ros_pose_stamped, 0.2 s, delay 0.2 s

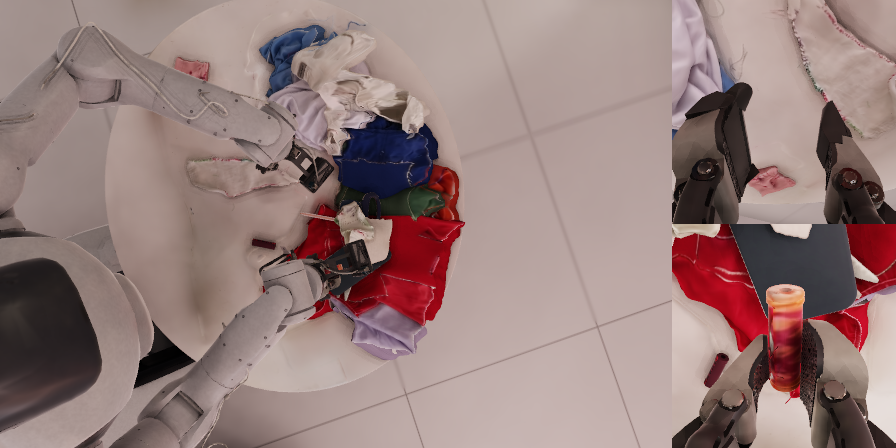R 424 -48 157, 30 4 -95, -4 -100 -6, 18. L 413 218 147, 0 0 -100, -86 -51 0, 35. Camera 440 -58 1575, 3 7 -100, 93 -36 0
right_pose: {position: {x: 0.4239, y: -0.0481, z: 0.1570}, orientation: {x: -0.988, y: 0.026, z: -0.150, w: 0.025}}
right_gripper: {position: 0.0178}
left_pose: {position: {x: 0.4126, y: 0.2184, z: 0.1467}, orientation: {x: 0.869, y: -0.495, z: -0.001, w: 0.001}}
left_gripper: {position: 0.0351}

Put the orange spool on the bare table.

right_pose: {position: {x: 0.3736, y: -0.0731, z: 0.1458}, orientation: {x: -0.983, y: -0.092, z: -0.155, w: 0.024}}
right_gripper: {position: 0.0000}
left_pose: {position: {x: 0.4127, y: 0.2184, z: 0.1468}, orientation: {x: 0.869, y: -0.495, z: -0.001, w: 0.001}}
left_gripper: {position: 0.0350}
